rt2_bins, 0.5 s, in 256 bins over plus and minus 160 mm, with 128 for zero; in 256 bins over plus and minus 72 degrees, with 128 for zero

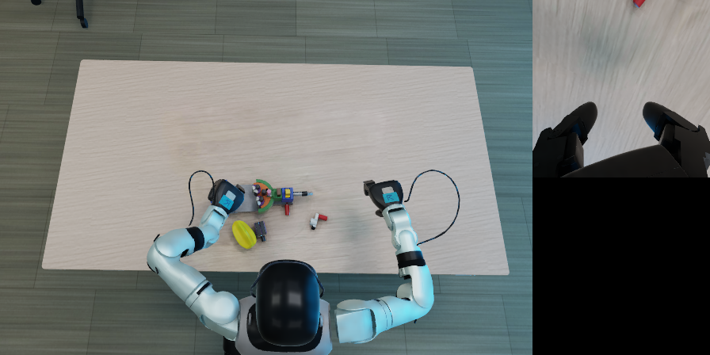R 320 -264 147, 1 1 -100, 90 44 1, 48, tips -13 53 128, -13 110 126, -47 42 56. L 329 177 109, 26 24 -94, 69 -73 0, 21, tips 11 64 126, 10 93 129, 46 40 54. Camera 59 57 1200, 30 0 -95, 3 -100 1

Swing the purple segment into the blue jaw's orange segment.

0 128 128 128 128 128 128 111 128 128 128 128 128 128 128 128 128 129 120 136 138 132 162 255 126 138 125 126 121 125 128 128 128
